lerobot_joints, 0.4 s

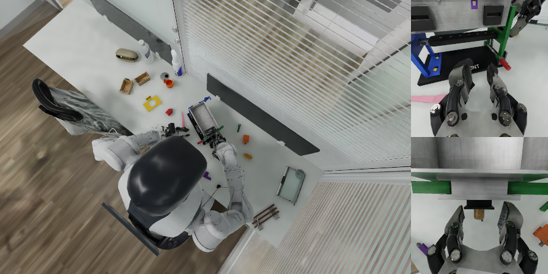R joints -54 -63 36 -103 -53 -13 66, 381 13 89, 24 50 -83, 93 -38 4, 67. L joints 105 -52 -62 -85 74 -13 44, 307 185 69, 76 -65 0, -65 -76 2, 25. Camera 139 -96 1312, 17 13 -98, 63 -77 1
{"right_j1.pos": -54.0, "right_j2.pos": -63.2, "right_j3.pos": 36.5, "right_j4.pos": -102.7, "right_j5.pos": -53.3, "right_j6.pos": -13.4, "right_j7.pos": 65.7, "right_grip.pos": 56, "left_j1.pos": 105.0, "left_j2.pos": -51.8, "left_j3.pos": -62.4, "left_j4.pos": -85.0, "left_j5.pos": 74.3, "left_j6.pos": -13.1, "left_j7.pos": 44.4, "left_grip.pos": 20}

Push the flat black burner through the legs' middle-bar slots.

{"right_j1.pos": -55.9, "right_j2.pos": -59.8, "right_j3.pos": 37.2, "right_j4.pos": -105.1, "right_j5.pos": -52.3, "right_j6.pos": -14.4, "right_j7.pos": 64.8, "right_grip.pos": 56, "left_j1.pos": 105.0, "left_j2.pos": -51.8, "left_j3.pos": -62.4, "left_j4.pos": -85.0, "left_j5.pos": 74.3, "left_j6.pos": -13.1, "left_j7.pos": 44.4, "left_grip.pos": 20}
